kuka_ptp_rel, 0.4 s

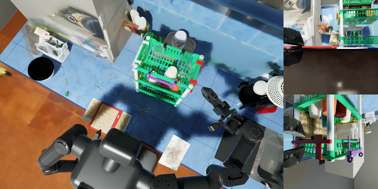R joints -69 -57 61 -48 32 -76 -18, 564 -245 428, 42 91 -1, 0 1 100, 25. L joints 43 26 -40 -77 -48 29 82, 85 249 7, 100 6 0, 0 1 -100, 4. Camera 124 -81 1435, 24 12 -96, 46 -89 0

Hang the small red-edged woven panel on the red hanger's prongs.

R: GRIP(25.8)
L: PTP_REL {A1 3.77, A2 2.66, A3 0.48, A4 -7.93, A5 -1.05, A6 3.36, A7 -2.27}
L: GRIP(0.0)
